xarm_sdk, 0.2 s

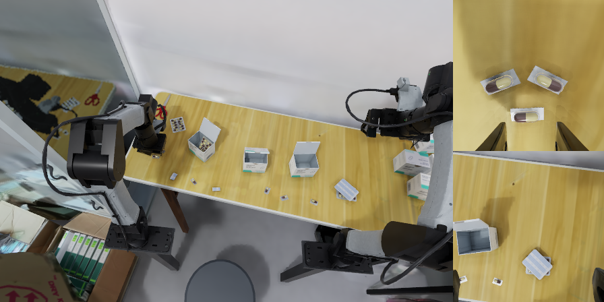R 276 -349 310, 46 2 -89, 1 -100 -2, 98. L 297 325 30, 2 0 -100, -3 -100 0, 35. Camera -156 41 862, 51 2 -86, 9 -100 2
right.set_servo_cartesian([276.3, -349.1, 309.9, -178.5, -27.6, -0.2])
right.set_gripper_position(850)
left.set_servo_cartesian([297.2, 324.8, 30.5, -179.8, -1.0, -1.9])
left.set_gripper_position(306)

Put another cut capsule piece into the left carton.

right.set_servo_cartesian([276.3, -349.0, 309.9, -178.5, -27.6, -0.2])
left.set_servo_cartesian([296.5, 324.6, 29.3, -180.0, -0.6, -1.8])
